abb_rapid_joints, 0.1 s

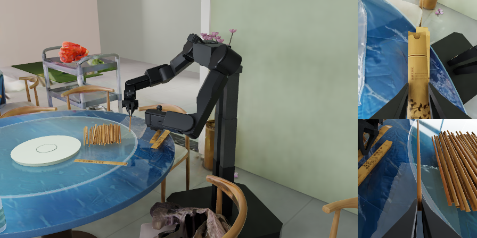R joints -29 50 37 -70 -25 69 2, 515 -266 110, 16 80 -58, 98 -20 0, 6. L joints 35 -12 -61 79 35 -67 -49, 384 -72 69, -34 -54 -77, -86 51 2, 28. Torso joints 39. Base. Camera 859 1729 813, -29 -89 -34, -95 31 0
T_ROB_R: MoveAbsJ [-29.0,49.7,36.9,-70.3,-24.9,68.9,1.5], vmax, fine, tool0;
T_ROB_R: g_MoveTo 5.8;
T_ROB_L: MoveAbsJ [34.8,-12.4,-61.0,79.3,34.9,-67.4,-48.6], vmax, fine, tool0;
T_ROB_L: g_MoveTo 27.9;
Set_torso [39.0];
Set_base [0.0,0.0,0.0];

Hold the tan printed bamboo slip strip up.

T_ROB_R: MoveAbsJ [-26.7,51.0,36.9,-73.8,-27.0,67.5,3.0], vmax, fine, tool0;
T_ROB_R: g_MoveTo 0.0;
T_ROB_L: MoveAbsJ [35.4,-14.3,-59.6,79.3,35.0,-67.8,-47.1], vmax, fine, tool0;
T_ROB_L: g_MoveTo 22.2;
